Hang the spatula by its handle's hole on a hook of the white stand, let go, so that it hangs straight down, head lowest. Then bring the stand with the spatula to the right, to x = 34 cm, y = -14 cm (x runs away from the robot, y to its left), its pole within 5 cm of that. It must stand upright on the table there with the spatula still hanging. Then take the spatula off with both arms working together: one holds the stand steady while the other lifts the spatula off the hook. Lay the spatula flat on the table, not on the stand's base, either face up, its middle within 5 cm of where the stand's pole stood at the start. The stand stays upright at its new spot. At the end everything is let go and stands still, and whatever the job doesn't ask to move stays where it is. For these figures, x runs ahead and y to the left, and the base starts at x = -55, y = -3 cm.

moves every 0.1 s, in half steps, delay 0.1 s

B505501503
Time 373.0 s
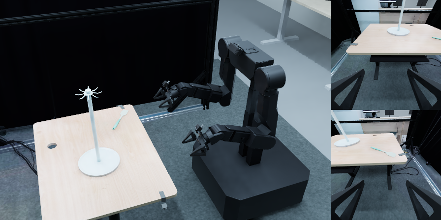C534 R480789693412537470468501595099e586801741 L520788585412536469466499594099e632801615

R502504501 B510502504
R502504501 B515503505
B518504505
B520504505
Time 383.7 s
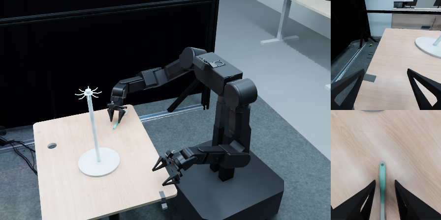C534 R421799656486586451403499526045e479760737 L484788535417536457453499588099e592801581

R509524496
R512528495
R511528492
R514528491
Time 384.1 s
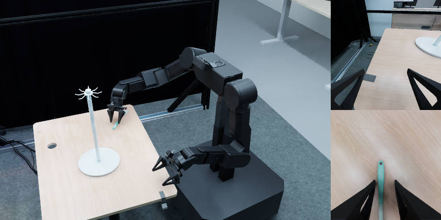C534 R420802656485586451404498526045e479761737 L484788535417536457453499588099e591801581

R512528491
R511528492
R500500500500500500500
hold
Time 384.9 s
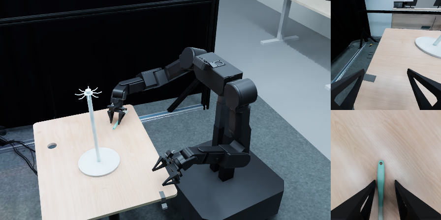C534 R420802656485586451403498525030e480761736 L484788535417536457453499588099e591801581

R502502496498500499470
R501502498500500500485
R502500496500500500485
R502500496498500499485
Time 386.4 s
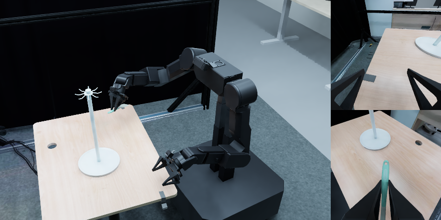C534 R421770647469563429407497537016e483763738 L484788535417536457453499588099e591801581

R527380428465502518490
R524372431466502520490
R524374434466502520490
R523376435469502520490
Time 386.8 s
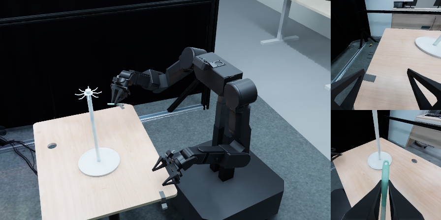C534 R425750634461543418409498542016e481769729 L484788535417536457453499588099e591801581

R526378435469502520490
R526378435468504521490
R529382434467502519490
R532384431470500518490
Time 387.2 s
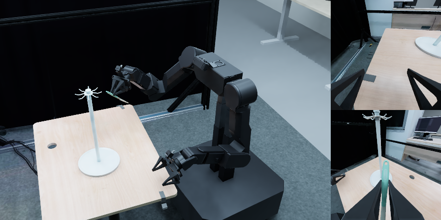C534 R427728623453520414412499548016e475773713 L484788535417536457453499588099e592801581

R532384433470502518490
R533382434470502518490e464498390
R536386433470500518490
R528426456480498512490
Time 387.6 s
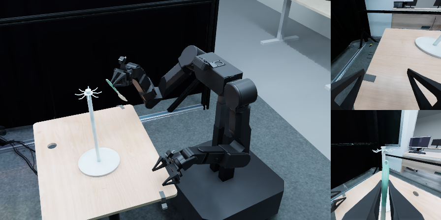C534 R429707611448497415415501552016e469774696 L484788535417536457453499588099e592801581

R520472484494496506490
R508494502
R505496503
R505496503
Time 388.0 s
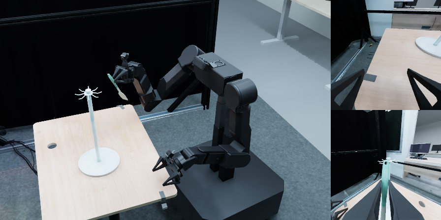C534 R432702608450493414414501550016e467773688 L485788535417536456453499588099e592801581

R505496503
R505496503
R504498502
hold
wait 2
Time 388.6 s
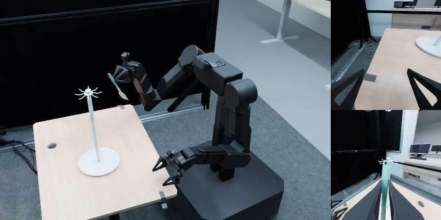C534 R432702608450493414414500551016e467773689 L485788535417536456453499588099e592801581

hold
R491510491499504502490
R481522481499508502490
R475534466502508496490
R472536460502506492490
R476528460499502493490
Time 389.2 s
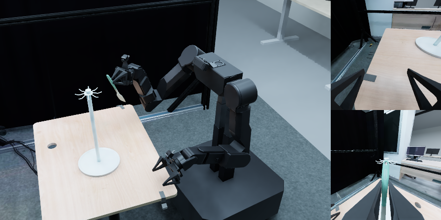C534 R428705604445491417417498556016e467774687 L484788535417536456453499588099e592801581

R479522471
R482516474
R484512475
R487510475
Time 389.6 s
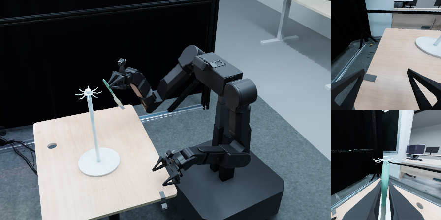C534 R426708601444492417417499556015e468774685 L484788535417536456453499588099e592801581

R487510477
R489506478
R489502478
R491502479
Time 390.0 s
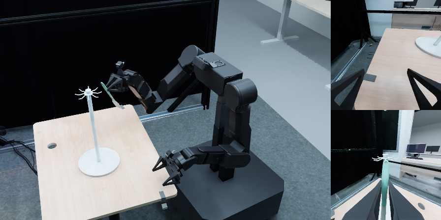C534 R424709598444492417417499556015e467774684 L484788535417536456453499588099e592801581

R493500483
R496502486
R499500490
R499498490
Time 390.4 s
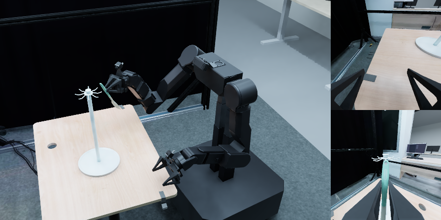C534 R423709598444493417417499556015e467774683 L484788535417536456453499588099e592801581

R499498490
R499498490
R498500495
hold
hold
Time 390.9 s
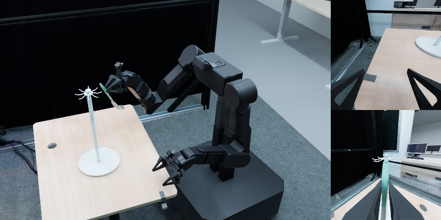C534 R423709597444493417417500556015e467774682 L484788535417536456453499588099e592801581

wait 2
R495500493
R490500485
R491500486
R495504488
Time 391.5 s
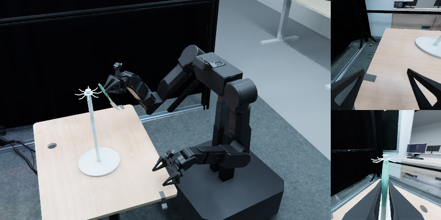C534 R422709595444492417417500556015e467773680 L484788535417536456453499588099e592801581

R494504490
R495504488
R496502491
R498502492
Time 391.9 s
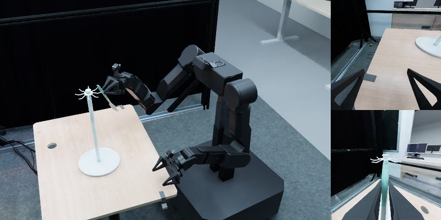C534 R420709593444493417417500556015e466773679 L484788535417536456453499588099e592801581

R496502491
R495504488
R498502492
R499502497
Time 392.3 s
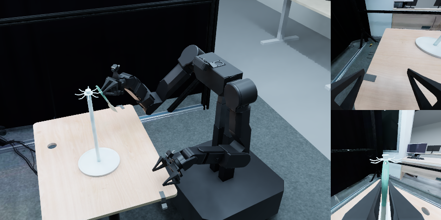C534 R420710592444493417417500556015e466772679 L484788535417536456453499588099e592801581

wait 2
R501504498
R499506497
R497508494
R496510491
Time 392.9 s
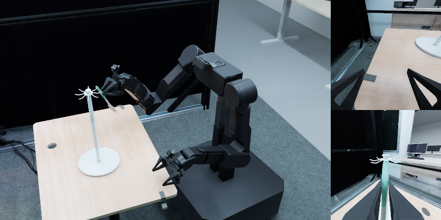C534 R419710591444492417417500556015e466772678 L484788535417536456453499588099e592801581

R495510488
R495508488
R496506491
R497504494
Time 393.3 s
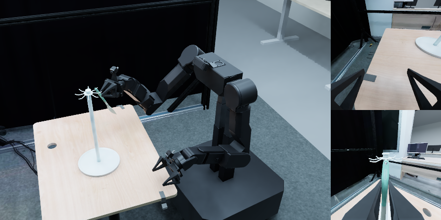C534 R418711590444493417417500556015e466772678 L484788535417536456453499588099e592801581

R500502496
hold
hold
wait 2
R499502497498500504490 L490498506499504502465
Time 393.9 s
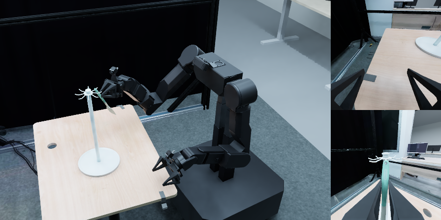C534 R418711589444492417417500556015e466773678 L484788535417536456453499588099e592801580

R497504496493500508490 L480498512501510503465
R494510494486500513490 L460496524500518504479
R494508494479500518490 L440490531498524508500
R490514493476500519490 L430486537499528511500
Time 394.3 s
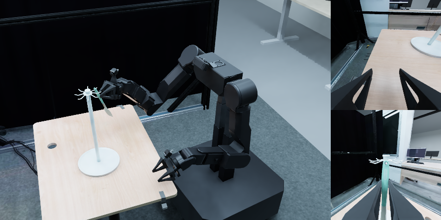C534 R417711588446479419417497556015e468774678 L478787539412532466463497593063e589801578

R489512492475500521490 L431490535498528508500
R489512492477498517490 L432496534499528506500
R489512492480498516490 L432494534500528509500
R490512493486500513490 L434494535498528508500
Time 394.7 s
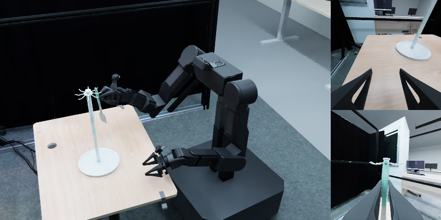C534 R416712586452456424417494556015e471777677 L465785547404525484483496598063e582800572

R491510495490500506490 L434496535499528506500
R496506498 L432494534499526506500
R498506499 L433494532499526506500
R501502503500500500530 L434496535499528506500
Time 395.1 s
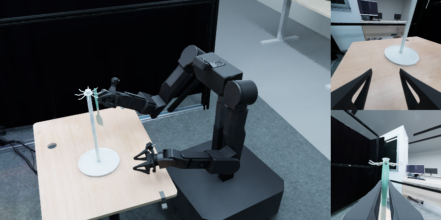C534 R415712585453451426417494556015e471778676 L453782556402519504503497600063e573797565

R501502503500500500530 L435498533498526508500
R501498503499500502525 L433498532499526506500
R501498503499500502506 L432498534500528504500
L454500518501516503500
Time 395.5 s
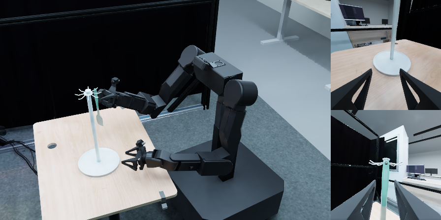C534 R415712585453451426417494556044e471778676 L439780564404512524524499597063e561793558

R502500508 L453502515500510500500
R506498515 L443506530501514503500
R506500515 L442500528501514503500
R513500523 L443496526499506502500
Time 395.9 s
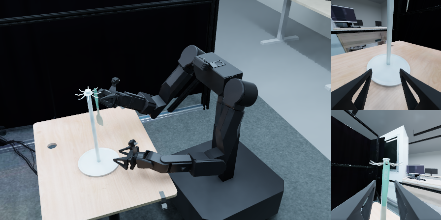C534 R416712585454451426417494556044e472778677 L431781567406510531531499595063e553789556

R514500528 L449506523
R513498534 L453508527
R507496533 L459500521
R504496527 L472498514
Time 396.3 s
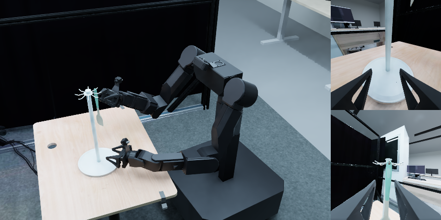C534 R419713588454452425417493555044e474780679 L424782570406510531532500595063e546786556

R504498527 L484500509
R505498528 L490498510
R504500530 L493496510
R504496527 L493492510
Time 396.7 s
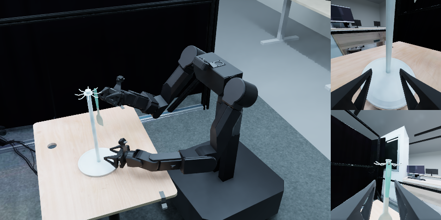C534 R421713591454452425417493555044e475781681 L422783570406510531531499595063e544786557

R504496527 L493492510
R503496529 L493492510
R502500526 L493494508
R498500520 L496498503
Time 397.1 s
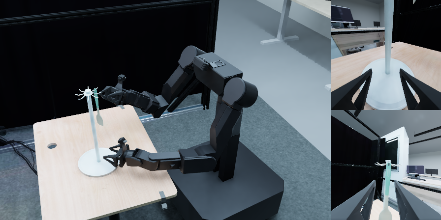C534 R422713593454451425417493555044e476782683 L422782571406510532532500595063e543785557

R496498516
R495498513
R495498513
R495498513
R495498513
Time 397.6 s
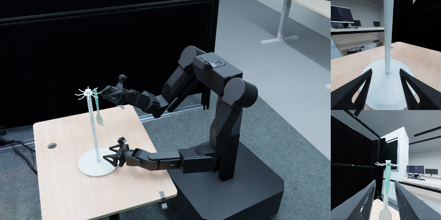C534 R422713594454451426417493555044e476782684 L422782571406510532532500595063e543785557

R496498512
R499500506
hold
hold
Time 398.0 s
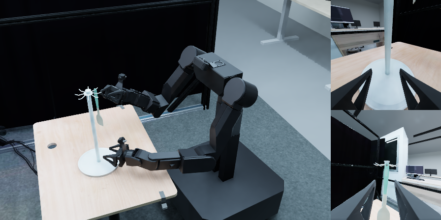C534 R422713595454451426417493556044e476782684 L421782571406510532532500595064e542785557

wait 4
L493500505
L485500508
L468498517
L458500523
L451500523
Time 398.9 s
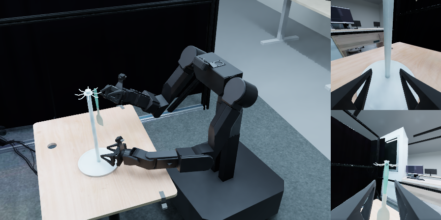C534 R422713595454451426417493556044e476782685 L415781574406509532532501595063e537782558

L452504522
L457508516
L461510513
L473510508e472474494
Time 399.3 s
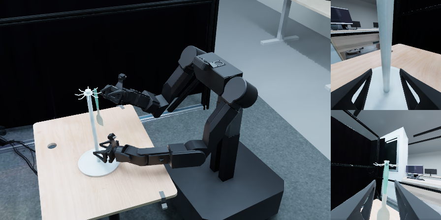C534 R422713595454451426417493556044e476782685 L407781577406509532532500595063e530778560

L483508507e482480490
L496506500501502498460
L502508492501500498460
L502504492501500498460
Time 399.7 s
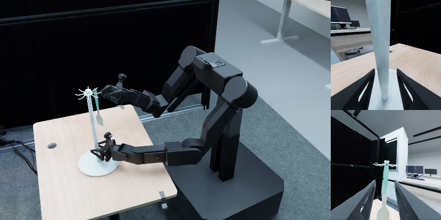C534 R422713595454451426417493556044e476782685 L404781579406510533533501594023e526775559

L502502492503500499470
L502502492502500501482
L502502492500500500482
L502502492501498498482
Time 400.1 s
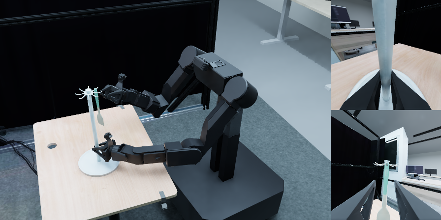C534 R422713595454451426417493556044e476782685 L404781579406510533533500594017e526775559

L502496492
L504488493
L504474493
L503460495
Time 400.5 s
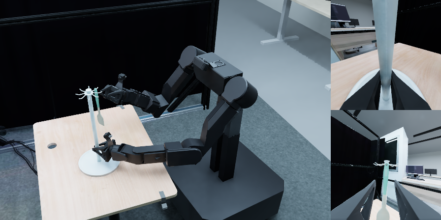C534 R422713595454451426417493556044e476782685 L405781579407514533533500594017e527775559

L501450498501500507490
L498442499502500508490
L498446499504500509490
L497448501502500513490
